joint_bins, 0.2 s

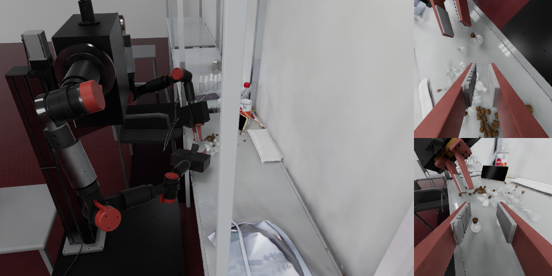R joints 104 -79 -130 -70 104 28 -94, 353 -2 55, 45 85 -27, 88 -47 0, 34. L joints -90 -101 119 -110 -20 91 99, 357 93 56, 10 -60 -79, -72 51 -48, 15. Camera 218 -1068 844, 13 82 -56, 99 -15 0

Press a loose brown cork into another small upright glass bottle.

129 129 129 129 130 130 127 125 119 132 143 131 137 139 133 55
